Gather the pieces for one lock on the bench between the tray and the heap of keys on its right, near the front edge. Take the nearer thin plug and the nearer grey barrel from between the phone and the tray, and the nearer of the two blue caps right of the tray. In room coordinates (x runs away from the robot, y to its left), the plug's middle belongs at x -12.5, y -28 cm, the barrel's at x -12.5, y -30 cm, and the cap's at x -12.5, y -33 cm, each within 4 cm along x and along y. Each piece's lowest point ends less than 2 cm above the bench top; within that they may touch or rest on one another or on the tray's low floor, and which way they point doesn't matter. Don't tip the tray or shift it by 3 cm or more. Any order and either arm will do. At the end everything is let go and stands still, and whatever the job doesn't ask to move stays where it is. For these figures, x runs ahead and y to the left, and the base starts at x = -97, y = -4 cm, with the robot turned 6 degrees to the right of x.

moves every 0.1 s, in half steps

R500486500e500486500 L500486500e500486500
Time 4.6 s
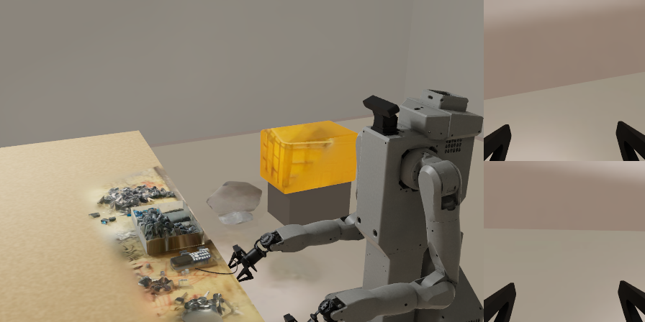C521 R494827773424563482466485593089e638793816 L539825639427561468471514594089e681793693 E500524

R500472500e500472500 L501472498e502472501
R500460500e500462500 L503460499e502462501
R500456500e500460500 L503456499e502460501
R499454502e500456500 L501454498e502456501
R500454500e500456500 L501454498e502456501
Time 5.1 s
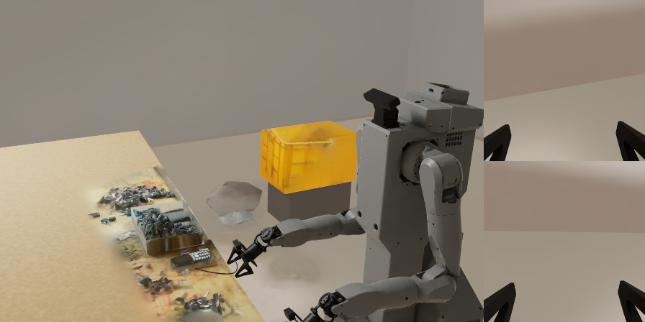C521 R494820773424563482466485593089e638786816 L539818639427561468471514595089e681786693 E500524

R500454500e500456500 L501454498e502456501
R500454500e500456500 L501454498e502456501
R500454500e500456500 L503454499e502456501
R500454500e500456500 L503454499e502456501
R500454500e500456500 L503456499e502456501
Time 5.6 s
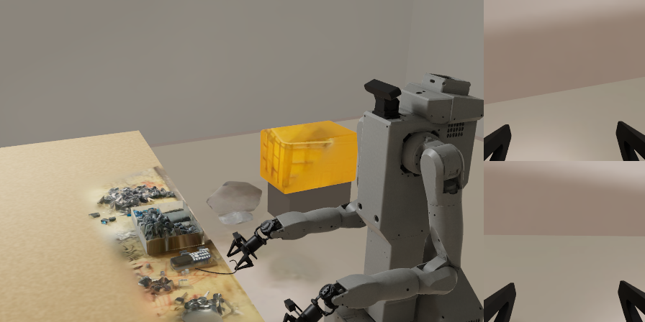C521 R494811773424563482466485593089e638778816 L539809639427561468471514595089e681778693 E500524

R500454500e500456500 L501456498e500456500
R500456500e500456500 L501456498e502456501
R500456500e500454500 L503456499e502456501
R500456500e500454500 L503456499e502454501
R499456502e500454500 L503456499e502456501
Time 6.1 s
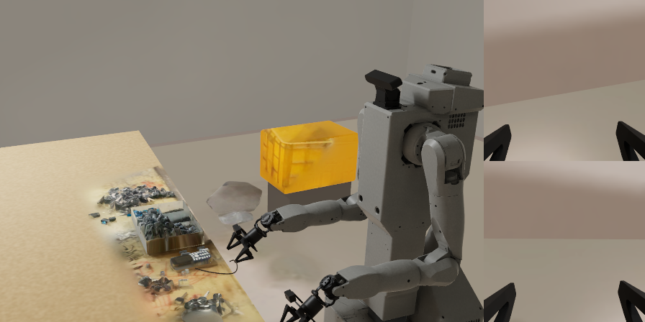C521 R494802773424563482466485593089e638769816 L539800639427561468471514595089e681769693 E500524

R500456500e500456500 L503456499e502456501
R500458500e500456500 L503458499e502456501
R500458500e500456500 L503458499e502456501
R500456500e500456500 L503456499e502456501
R500456500e500456500 L503456499e502456501
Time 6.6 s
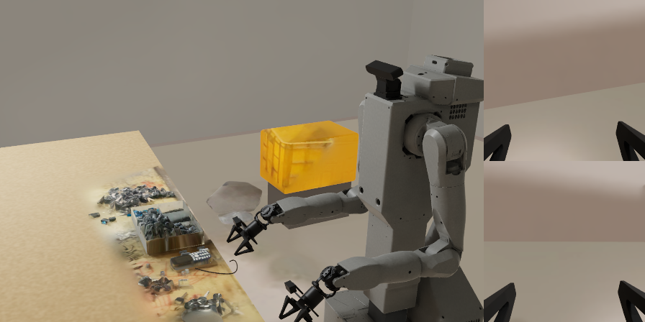C521 R494794773424563482466485593089e638760816 L539791639427561468471514595089e681760693 E500524

R499458502e500456500 L503456499e502456501
R500456500e500456500 L503456499e502456501
R500456500e500456500 L503456499e502456501
R500458500e500456500 L500456500e500456500
R500456500e500454500 L500456500e500454500
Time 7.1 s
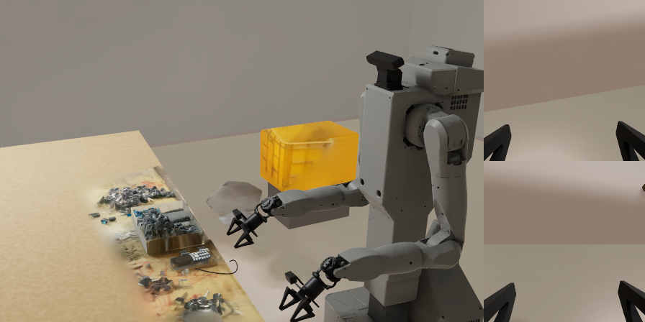C521 R494785773424563482466485593089e638751816 L539782639427561468471514595089e681752693 E500524

R500456500e500454500 L500456500e500454500
R500456500e500456500 L501456498e500456500
R500458500e500456500 L501458498e500456500
R500458500e500456500 L500458500e500456500
R500456500e500456500 L502458501e502456501
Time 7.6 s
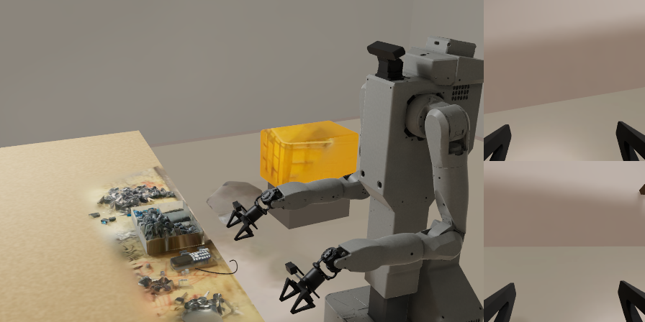C521 R494777773424563482466485593089e638743816 L539775639427561468471514595089e681744693 E500524

R500456500e500456500 L503456499e502456501
R500456500e500456500 L501458498e500456500
R500456500e500456500 L500456500e500456500
R499456502e500456500 L500456500e500456500
R500456500e500456500 L500456500e500456500
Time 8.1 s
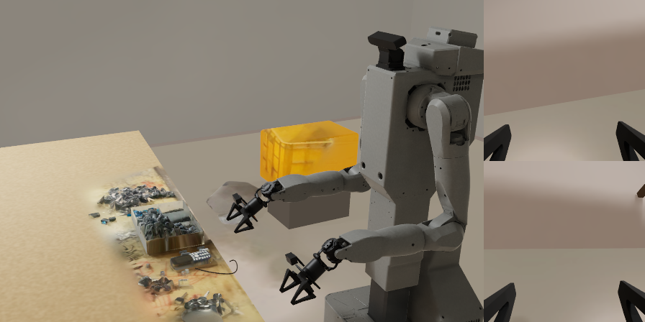C521 R494767773424563482466485593089e638734816 L539765639427561468471514595089e681734693 E500524

R500456500e500456500 L500456500e500456500
R500456500e500454500 L501456498e500454500
R500456500e500454500 L501456498e500454500
R500456500e500456500 L500456500e500456500
R500456500e500456500 L502458501e500456500
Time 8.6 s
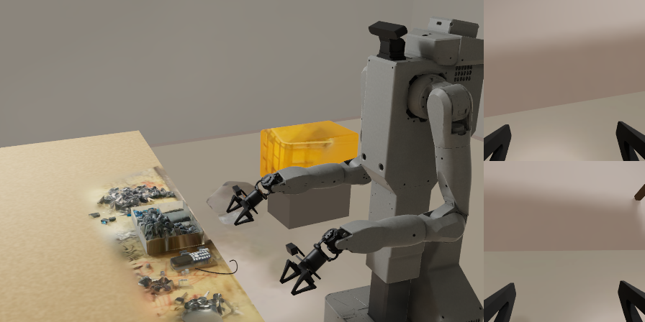C521 R494759773424563482466485593089e638725816 L539756639427561468471514595089e681725693 E500524

R500456500e500456500 L502458501e500456500
R500456500e500456500 L500456500e500456500
R500456500e500456500 L501456498e500456500
R500456500e500456500 L501456498e500456500
R500456500e500456500 L500456500e500456500
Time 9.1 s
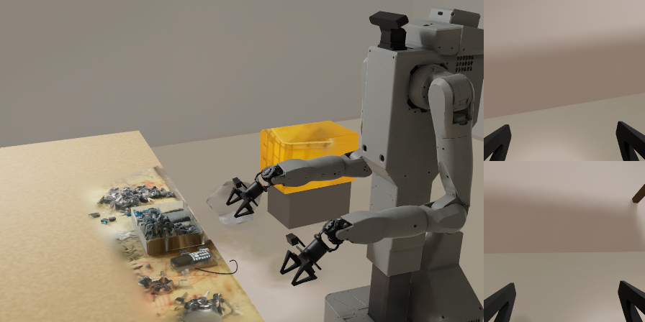C521 R494750773424563482466485593089e638716816 L539747639427561468471514595089e681716693 E500524

R500456500e500456500 L500456500e500456500
R500456500e500456500 L500456500e500456500
R500456500e500454500 L500456500e500454500
R500456500e500454500 L500456500e500454500
R500456500e500456500 L500456500e500456500
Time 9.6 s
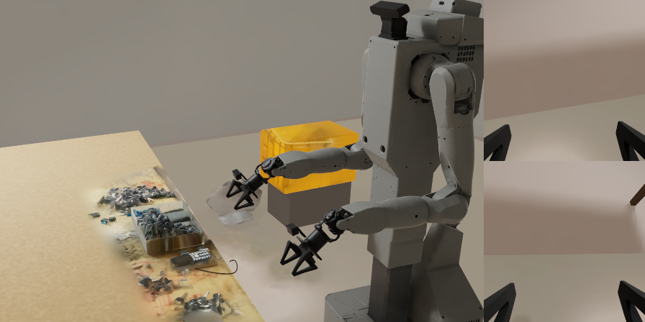C521 R494741773424563482466485593089e638707816 L539739639427561468471514595089e681708693 E500524

R500456500e500456500 L501456498e500456500
R500456500e500456500 L501458498e500456500
R500454500e500456500 L500456500e500456500
R500456500e500456500 L500456500e500456500
R500456500e500456500 L500458500e500456500
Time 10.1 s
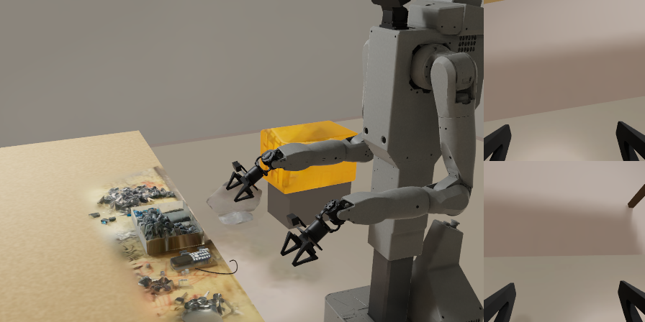C521 R494733773424563482466485593089e638700816 L539731639427561468471514595089e681700693 E500524

R500456500e500456500 L500456500e500456500
R500468500e500468500 L501468498e500468500
R500482500e500482500 L501482498e500482500
R500492500e500492500 L500494500e500492500
Re500494500 Le500494500
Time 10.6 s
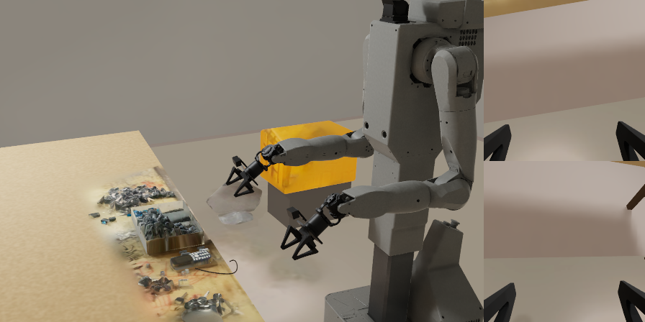C521 R494728773424563482466485593089e638694816 L539725639427560468471514595089e681694693 E500524

Re500496500 Le500494500
Re500496500 Le500496500
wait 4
R500484500e500484500 L500484500e500484500
R500470500e500470500 L500470500e500470500
R500460500e500460500 L500460500e500460500
R500456500e500456500 L500456500e500456500
R500456500e500456500 L500456500e500456500
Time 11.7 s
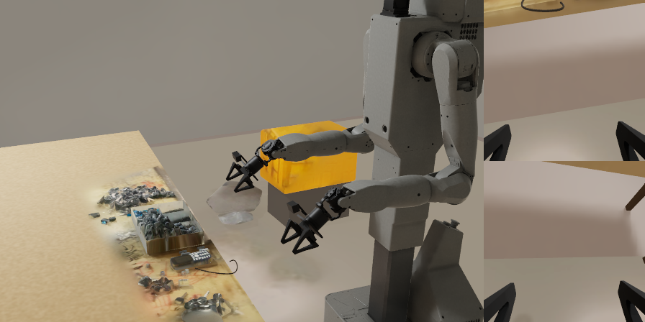C521 R494723773424563482466485593089e638689816 L539720639427560468471514595089e681689693 E500524

R500456500e500456500 L500454500e500456500
R500456500e500456500 L500456500e500456500
R498454499e500456500 L500456500e500456500
R500456500e500456500 L500456500e500456500
R500456500e500456500 L500456500e500456500
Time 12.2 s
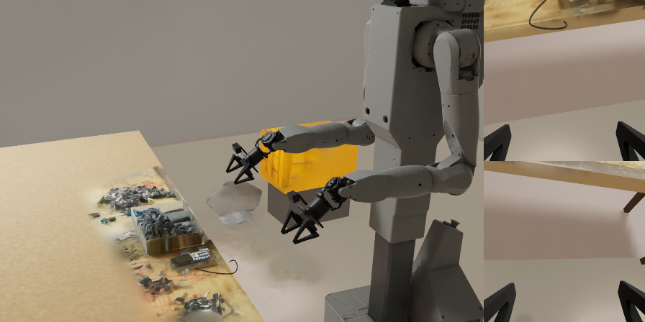C521 R494713773424563482466485593089e638680816 L539710639427560468471514595089e681680693 E500524

R500456500e500454500 L500456500e500454500
R500454500e500454500 L500456500e500454500
R500454500e500456500 L500454500e500456500
R500456500e500456500 L500454500e500456500
R500456500e500456500 L500456500e500456500
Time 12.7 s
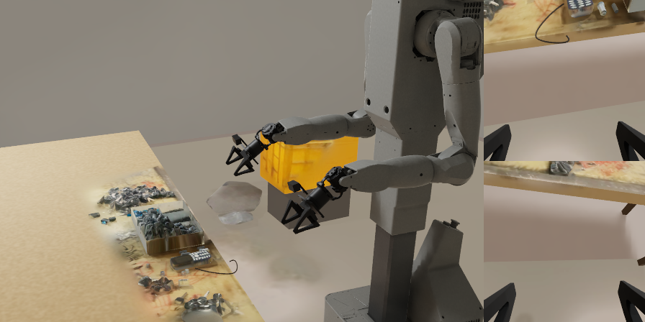C521 R494704773424563482466485593089e638671816 L539702639427560468471514595089e681671693 E500524

R500456500e500456500 L500456500e500456500
R500456500e500456500 L500456500e500456500
R498456499e500456500 L500456500e500456500
R500454500e500456500 L500456500e500456500
R500454500e500456500 L501456498e500456500
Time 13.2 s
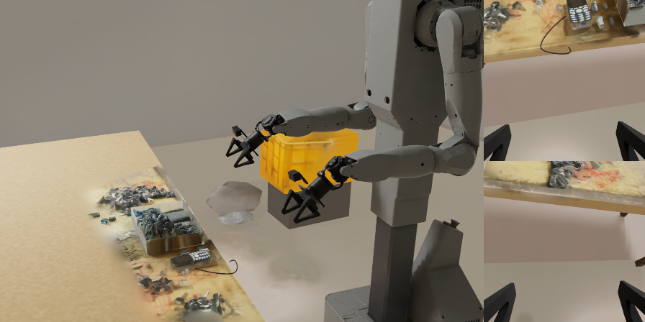C521 R494696773424563482466485593089e638662816 L539693639427560468471514595089e681662693 E500524

R500456500e500456500 L500456500e500456500
R500456500e500454500 L500456500e500454500
R500456500e500454500 L500456500e500454500
R500456500e500456500 L500456500e500456500
R500456500e500456500 L500456500e500456500
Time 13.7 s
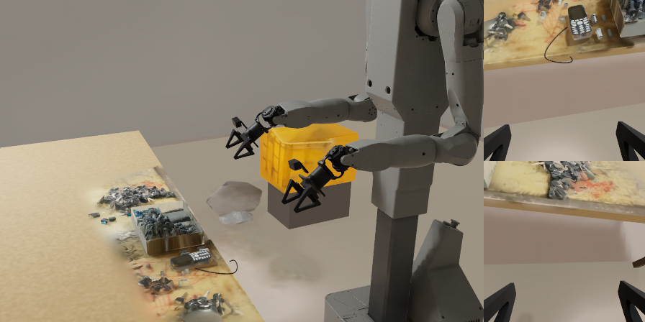C521 R494687773424563482466485593089e638654816 L539684639427560468471514595089e681654693 E500524

R500456500e500456500 L500456500e500456500
R500462500e500462500 L501460498e500462500
R500476500e500476500 L501474498e500476500
R500490500e500486500 L500490500e500486500
Re500490500 Le500490500
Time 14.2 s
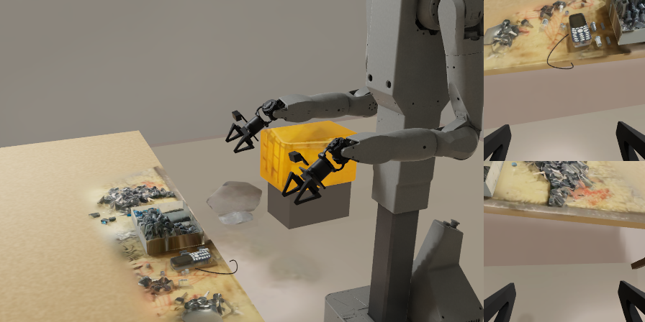C521 R494681773424562482466485593089e638649816 L539679639427560468471514594089e681649693 E500528

Re500490500 Le500490500
Re500490500 Le502490501
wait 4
E500664
E500664
E500619
E500545
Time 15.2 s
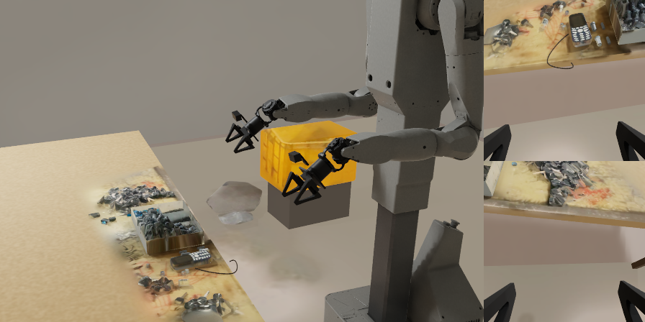C521 R494681773424563482466485593089e638649816 L539679639427560468471514594089e681649693 E500556

E500506
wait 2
B504502501
B509505501
B513507500
B516510500
